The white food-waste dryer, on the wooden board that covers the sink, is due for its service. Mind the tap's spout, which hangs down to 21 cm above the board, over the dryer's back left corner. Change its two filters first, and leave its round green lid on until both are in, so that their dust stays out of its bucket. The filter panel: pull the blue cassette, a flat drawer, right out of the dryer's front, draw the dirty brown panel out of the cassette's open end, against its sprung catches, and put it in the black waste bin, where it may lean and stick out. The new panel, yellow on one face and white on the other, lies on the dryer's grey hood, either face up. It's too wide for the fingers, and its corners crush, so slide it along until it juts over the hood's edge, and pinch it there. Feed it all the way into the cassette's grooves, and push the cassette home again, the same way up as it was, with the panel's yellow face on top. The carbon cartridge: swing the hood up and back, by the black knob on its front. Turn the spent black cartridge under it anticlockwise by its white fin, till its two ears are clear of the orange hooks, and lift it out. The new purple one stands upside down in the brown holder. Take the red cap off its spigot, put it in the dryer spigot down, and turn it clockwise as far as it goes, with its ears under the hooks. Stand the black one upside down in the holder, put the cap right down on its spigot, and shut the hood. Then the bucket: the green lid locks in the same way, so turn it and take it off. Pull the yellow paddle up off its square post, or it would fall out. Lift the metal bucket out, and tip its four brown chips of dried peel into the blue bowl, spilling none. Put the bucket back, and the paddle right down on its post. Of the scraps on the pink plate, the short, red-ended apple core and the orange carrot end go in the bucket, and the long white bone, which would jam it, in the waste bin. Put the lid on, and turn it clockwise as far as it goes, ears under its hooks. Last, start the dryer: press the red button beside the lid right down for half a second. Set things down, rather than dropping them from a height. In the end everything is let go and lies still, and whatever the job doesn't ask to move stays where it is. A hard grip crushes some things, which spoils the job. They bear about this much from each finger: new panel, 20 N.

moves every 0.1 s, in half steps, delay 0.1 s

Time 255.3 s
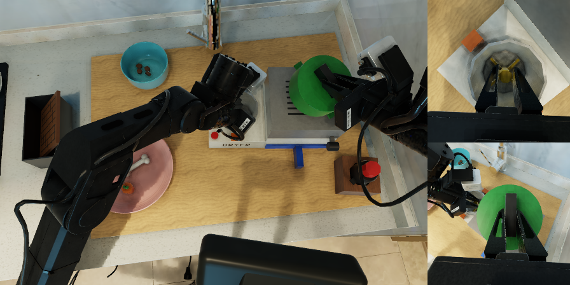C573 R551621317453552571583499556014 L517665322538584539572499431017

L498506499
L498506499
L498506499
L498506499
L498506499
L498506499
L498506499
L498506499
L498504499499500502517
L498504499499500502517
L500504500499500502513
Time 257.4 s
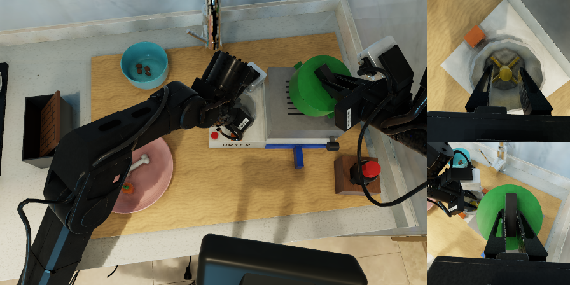C573 R551621317453552571583499556014 L515663320534587536571501429032

L464426496516518500500
L449434492516522500500
L438452488510524500500
L432460491507524498500
L431470493503522497500
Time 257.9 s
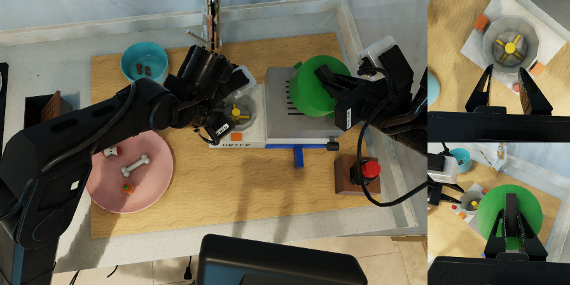C573 R551621317453552571583499556014 L506655316538586534555509417032

L430478494500522497500
L430484494498520499500
L430492494497518500500
L431494493499518502500
L431494495500518503500
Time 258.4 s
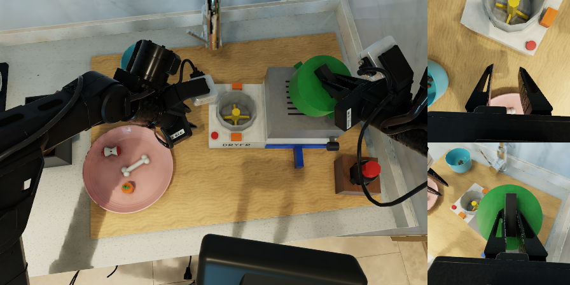C573 R551621317453552571583499556014 L487655312542589519534505406032

L431494495500516503500
L433492497502514504500
L431494495502514507500
L431492495502514507500
L434494495503512505500
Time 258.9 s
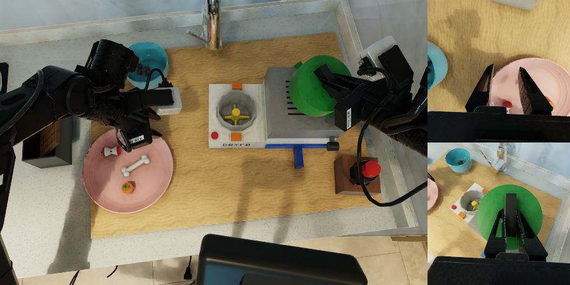C573 R551621317453552571583499556014 L471657309539592511519503402032

L434496492505512504500
L435500488503512503500
L435502488502512501500
L461496497503508500500
L467498496503506497500
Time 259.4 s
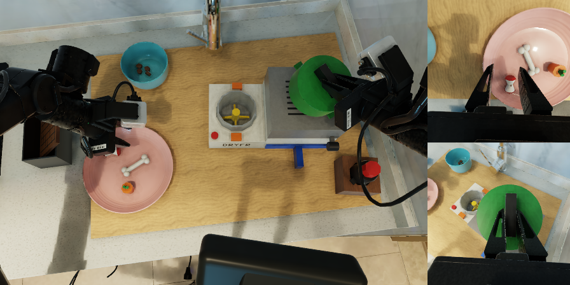C573 R551621317453552571583499556014 L455660305536593504507502400032

L468500495504510495500
L461504494501506498500
L479500501
L485498503503504497500
L483498502504506495500
